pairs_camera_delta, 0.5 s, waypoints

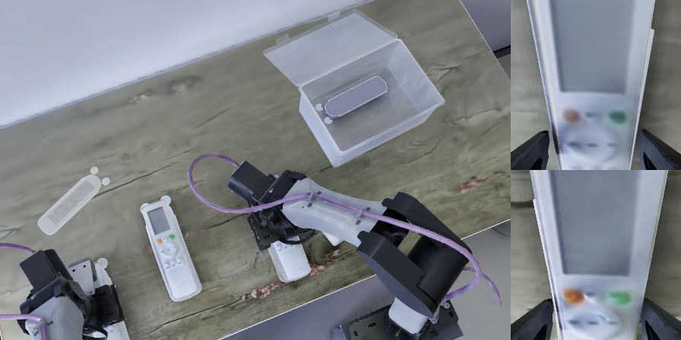R 49 121 1034, 1 32 95, 93 -36 11, 60. L -295 276 979, 0 33 94, 92 -36 13, 59. Camera 1047, 0 -32 -95

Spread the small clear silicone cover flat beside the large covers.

R: position x=+29 y=-22 z=-43 rotation rx=+2.9 ry=-3.8 rz=-5.1 grip=+14 | L: position x=-20 y=-63 z=-27 rotation rx=+0.0 ry=+5.0 rz=+14.7 grip=+14
